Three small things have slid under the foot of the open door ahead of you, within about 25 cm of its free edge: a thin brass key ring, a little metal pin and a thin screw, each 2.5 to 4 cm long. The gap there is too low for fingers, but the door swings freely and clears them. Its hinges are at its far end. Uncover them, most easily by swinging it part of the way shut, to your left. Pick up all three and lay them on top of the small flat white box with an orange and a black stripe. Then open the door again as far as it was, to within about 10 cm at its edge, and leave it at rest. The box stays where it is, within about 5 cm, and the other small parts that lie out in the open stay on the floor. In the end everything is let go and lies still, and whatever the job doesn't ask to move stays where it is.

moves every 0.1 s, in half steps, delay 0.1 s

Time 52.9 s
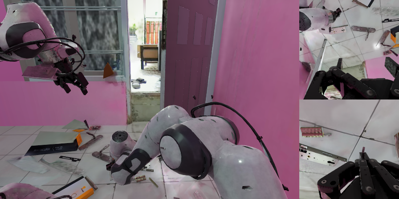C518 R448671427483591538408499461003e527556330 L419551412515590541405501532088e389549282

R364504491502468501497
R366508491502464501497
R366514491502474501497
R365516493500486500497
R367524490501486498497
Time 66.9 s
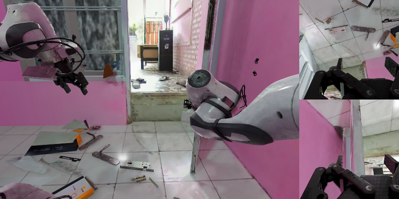C518 R562577429530562572408501538086e565532268 L419551412515590541405501532088e389549282

hold
hold
hold
hold
hold
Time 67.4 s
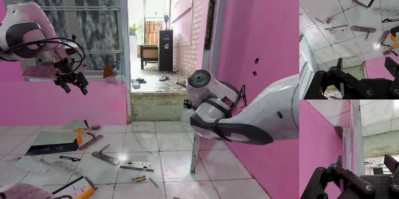C518 R562577429530562572408501538086e565532268 L419551412515590541405501532088e389549282

done
